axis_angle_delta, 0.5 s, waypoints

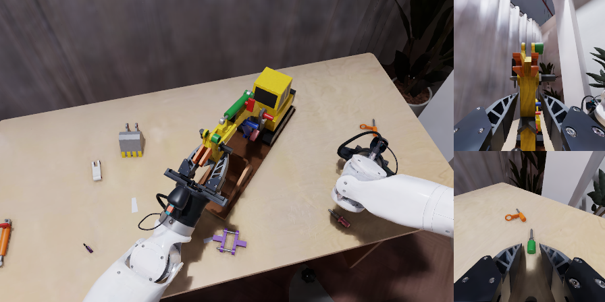R 474 -422 18, 55 -58 -60, -74 -67 -3, 32. L 471 -8 202, 66 -64 39, -70 -72 1, 37. Camera 84 62 819, 52 -12 -84, -23 -97 0

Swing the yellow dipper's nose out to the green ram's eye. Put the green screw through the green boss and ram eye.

right position: 0.2 -0.4 -0.5; rotation: -0.09 0.17 -0.98 0.6; gripper: 0.0
left position: 0.5 -0.1 0.0; rotation: 0.51 0.24 0.83 0.4; gripper: 0.0
